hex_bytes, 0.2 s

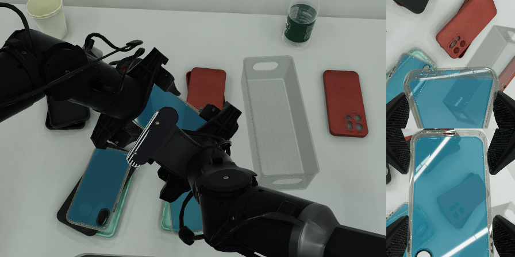R -6 519 288, -18 66 73, 59 -52 62, 74. L -57 509 327, 43 85 30, 60 -52 61, 74. Camera 691, 0 86 50, 100 0 0

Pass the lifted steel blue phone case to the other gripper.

7FD7FA80380D8057FD5D67FA7F780E7F68078065B2
